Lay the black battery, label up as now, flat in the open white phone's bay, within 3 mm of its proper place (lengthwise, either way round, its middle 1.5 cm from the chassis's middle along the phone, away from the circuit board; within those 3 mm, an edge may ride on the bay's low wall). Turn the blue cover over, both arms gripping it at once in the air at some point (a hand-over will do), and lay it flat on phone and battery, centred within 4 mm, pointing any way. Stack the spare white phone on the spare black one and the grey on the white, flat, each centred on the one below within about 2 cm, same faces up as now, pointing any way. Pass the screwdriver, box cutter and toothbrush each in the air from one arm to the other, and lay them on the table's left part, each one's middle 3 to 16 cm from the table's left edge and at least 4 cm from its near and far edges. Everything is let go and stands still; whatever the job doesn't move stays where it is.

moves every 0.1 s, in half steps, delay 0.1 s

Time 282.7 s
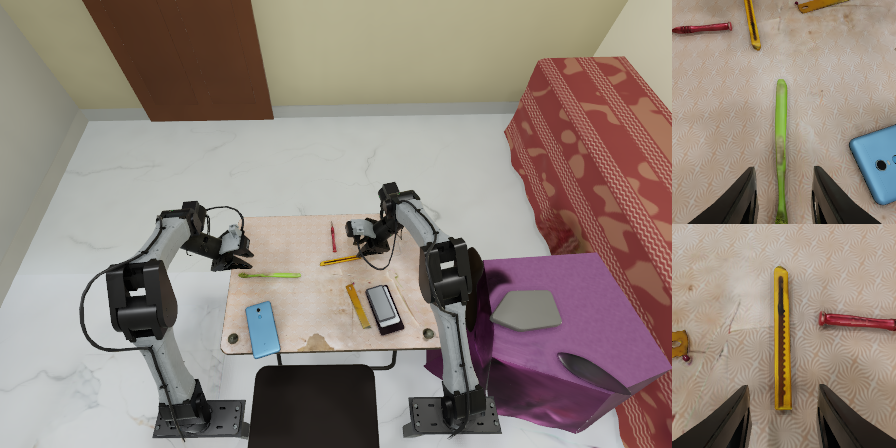C556 R514737378437576483476502597041 L439721362569572502500502400033

L500504500
L500504500
hold
hold
R489514497
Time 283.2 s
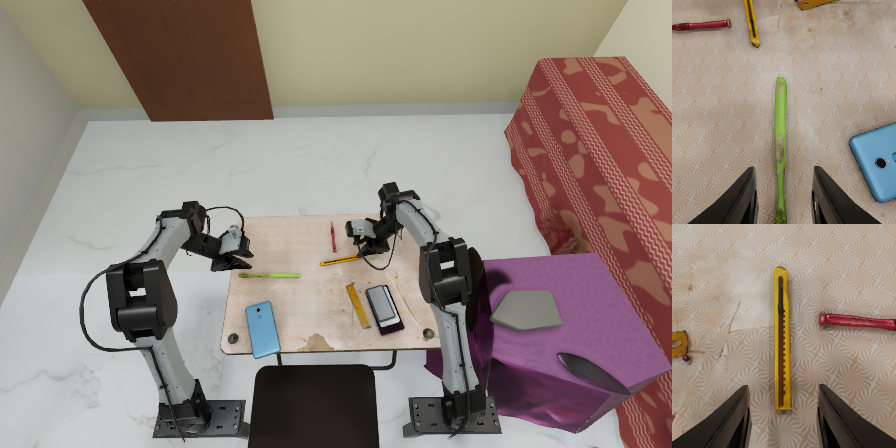C556 R514737378437576483476502597041 L438722362568573502500502400033

R478528494
R472542490
R472552486
R483550489
R493548495
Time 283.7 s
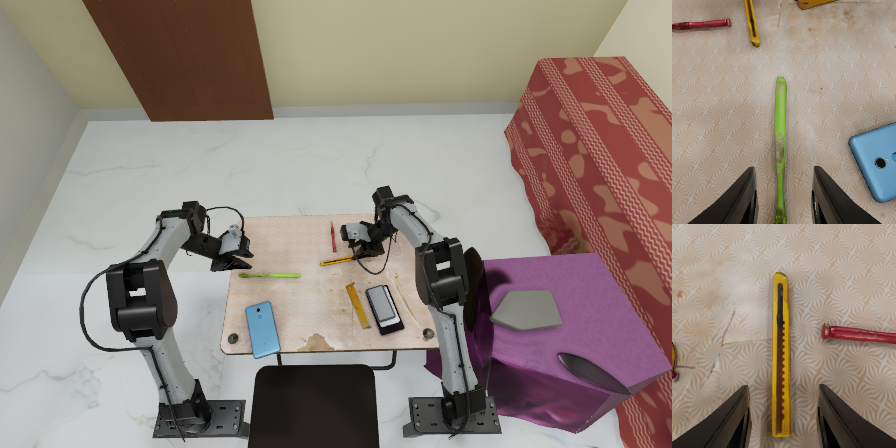C556 R510741377437576483474500597041 L438722362568573502501502400033

R500548496
R502550495
R502544492
R504536491495502498500
R503528489495500498500
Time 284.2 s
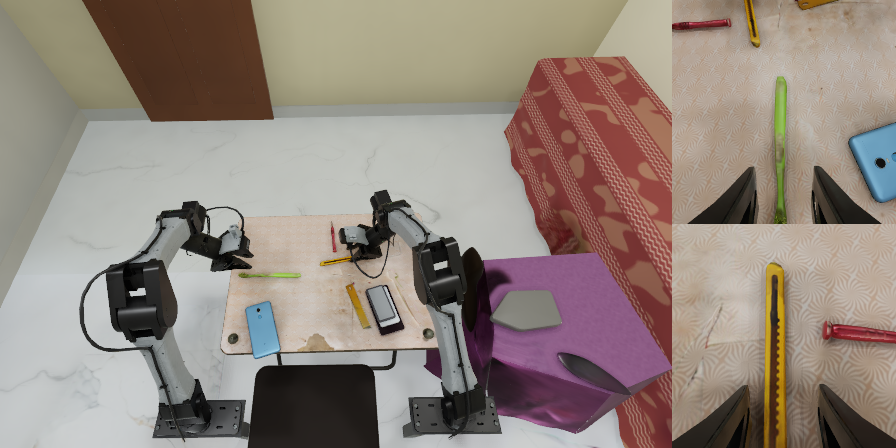C556 R509745378436576485475499597041 L438722362568573502501502400033

R503524489495500498500
R503520489495500498500
R503520489495500498500
R503520489495500498500
R502516492
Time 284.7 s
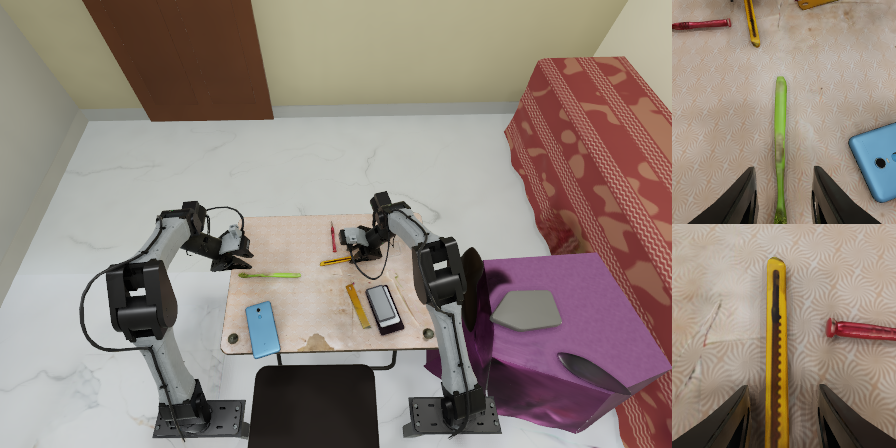C556 R509747377437576484475499597041 L438722362568573502501502400033

R502508495
hold
hold
hold
hold
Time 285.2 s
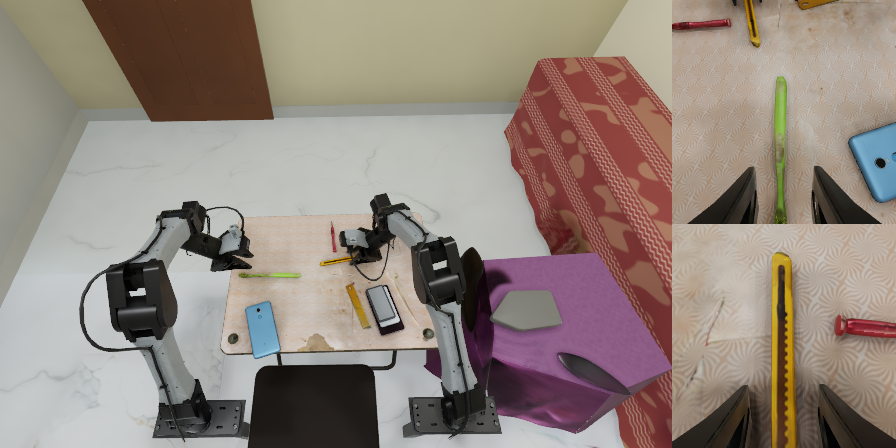C556 R509748377436575483475501597041 L438722362568573502501502400033

hold
hold
hold
R504502500
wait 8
R502502499499502498460 L524502510
R502502499499502498460 L547504520
R502498504502500499482 L579504537501500502505
R501498506504500498488 L600508546500500504505
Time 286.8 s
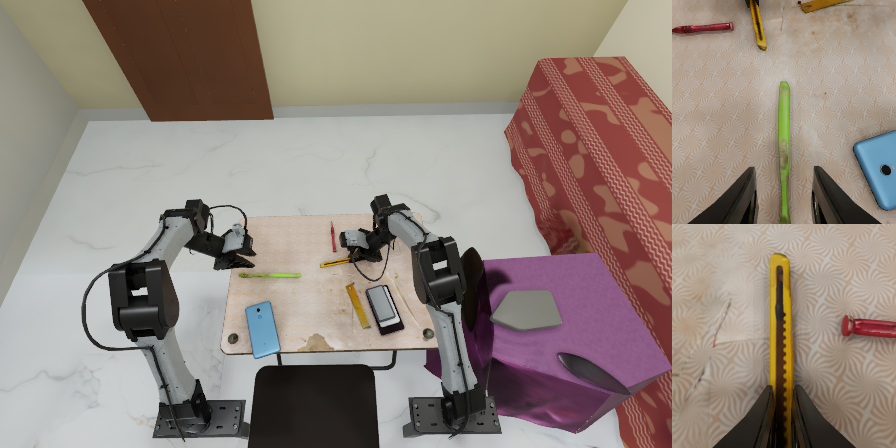C556 R509748376436574482475503597013 L442721364568573502500502400034

R501472506504500498488 L607508553500498504505
R501448506504500498488 L604510557500494504500
R484418504504506498490 L585512552498492505500
R466390505504510500490 L569510547498492505500
R425382504507520505490 L538508532498492505500
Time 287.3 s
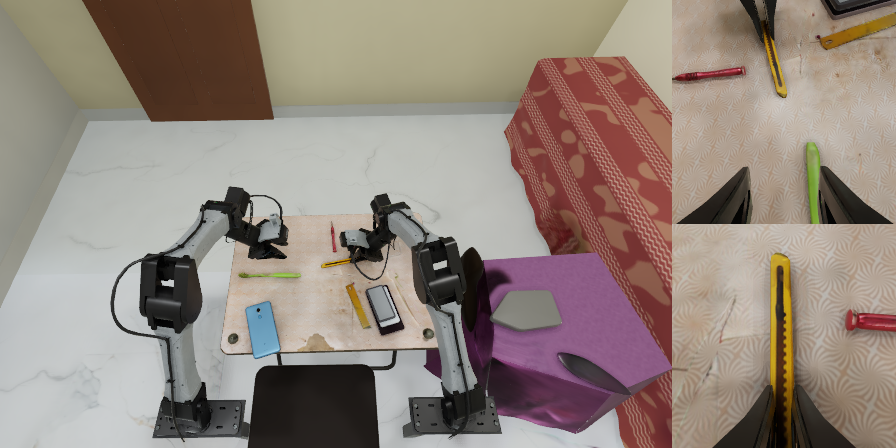C556 R510747375439576480477506597013 L463722372567574500497503400040

R389378506512528509490 L515508519499494503500
R382392510514530513490 L500506509499494503500
R392414511512530514490 L499506507
R432436521509526513490 L498506505
R462444527511518512490 L498506505
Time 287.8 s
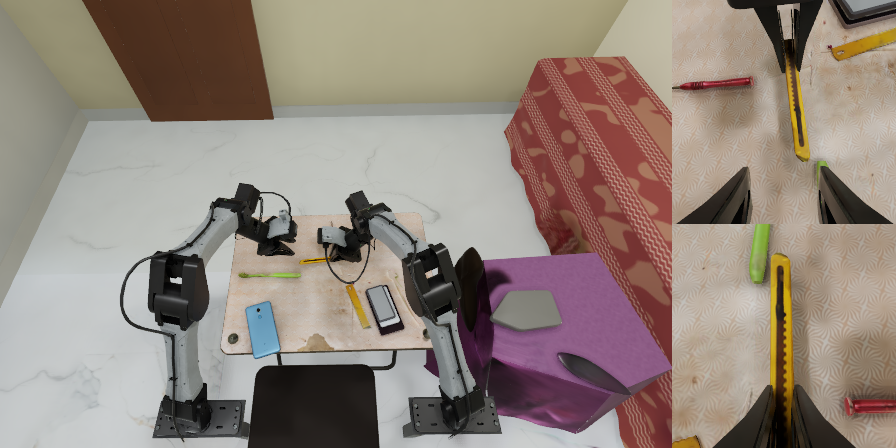C556 R493737370439578487488507599013 L467723374566575501500501400040

R481440531511512512490 L497506504
R483438527514506513490 L499506503
R484436525515504515490 L500506500
R484436525515502515490 L499504498
R485440522514500513490 L499504498
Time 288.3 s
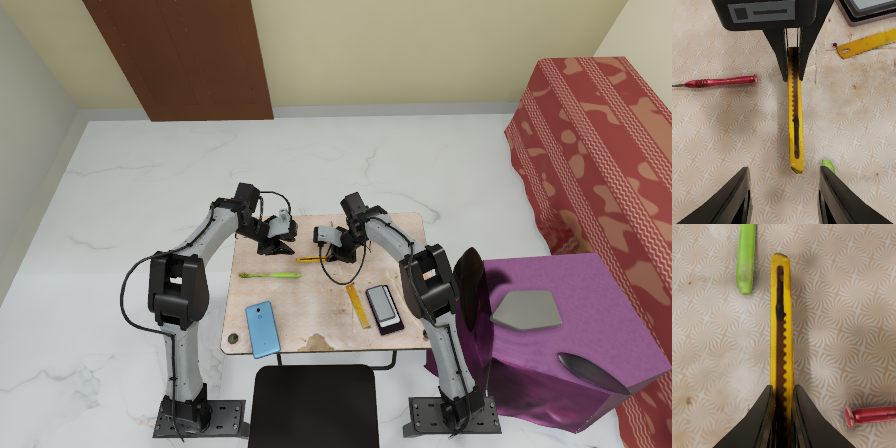C556 R491737372439578491495508600013 L467723375565576502501502400040

R487452514510500510490 L498506496
R489470508507498508490 L500504496
R494488501501498506490 L500504496
R496500497 L501504497
R499504498 L499504498
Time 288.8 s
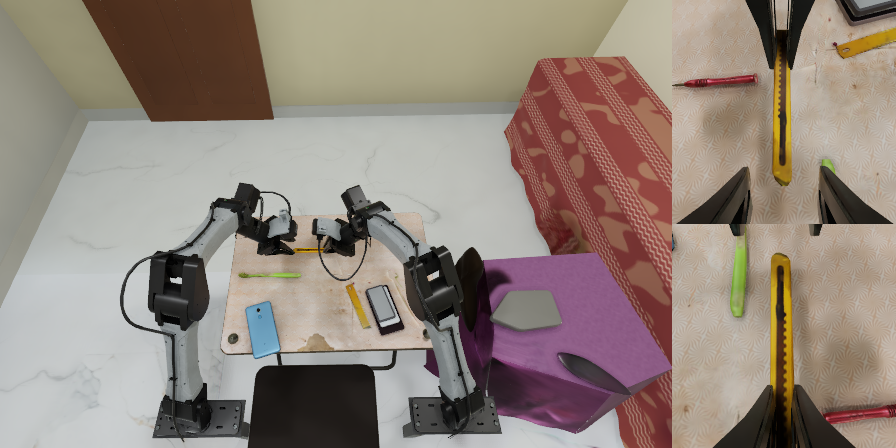C556 R489730374435576496495501600013 L467723375565576502501502400040

R499504498
R500506500
R500506500
R500506500
R500506500
R500506500
R502506499
R502506499
R502506499
R502506499
R502506499
R502506499
R502506499
R500506500 L517514502504502498500
R500506500 L534528504505502497500
R502506499 L540536506505500497500
